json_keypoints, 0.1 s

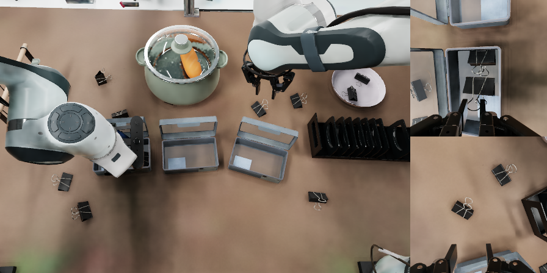R 496 -210 149, -10 -15 -98, -42 -89 18, 43. L 333 207 84, 27 2 -96, -96 -5 -27, 20. Camera -8 2 863, 45 -4 -89, -2 -100 4
{"right": {"points": [507.7, -191.5, 266.7, 509.1, -182.1, 143.0, 482.7, -237.7, 154.4]}, "left": {"points": [301.1, 205.0, 199.2, 313.9, 206.3, 78.2, 352.5, 208.3, 88.9]}}

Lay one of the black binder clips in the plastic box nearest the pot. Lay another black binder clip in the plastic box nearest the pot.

{"right": {"points": [525.1, -214.5, 258.9, 527.2, -209.4, 135.1, 493.9, -260.6, 148.1]}, "left": {"points": [303.0, 200.9, 185.3, 325.7, 202.5, 67.1, 345.3, 203.5, 72.6]}}
